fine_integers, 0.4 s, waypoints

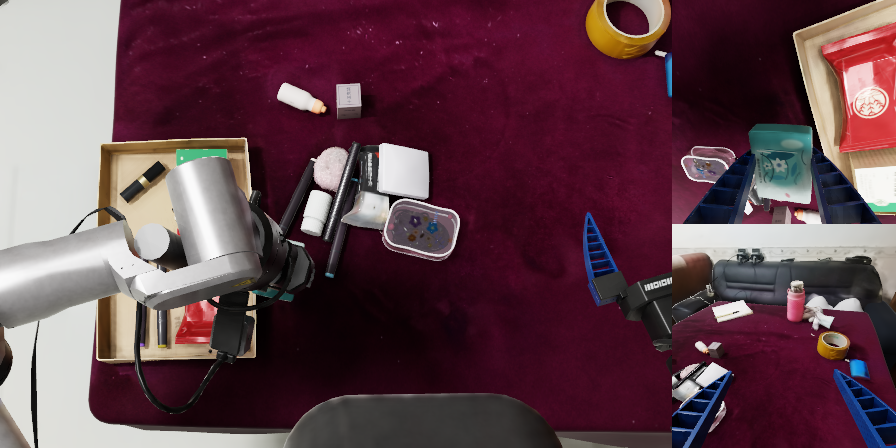R 343 -322 246, 94 24 -26, 25 -97 -1, 102. L 309 89 107, 1 -14 -99, 26 96 -13, 47. Camera 127 18 1151, 23 -1 -97, -2 -100 0
34280,-32214,24624,-23528,-2910,-18098,10220,30883,8912,10720,4089,30806,-2076,4749

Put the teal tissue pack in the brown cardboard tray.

34280,-32214,24624,-23528,-2910,-18098,10220,26866,25159,6280,-198,32557,-1341,292
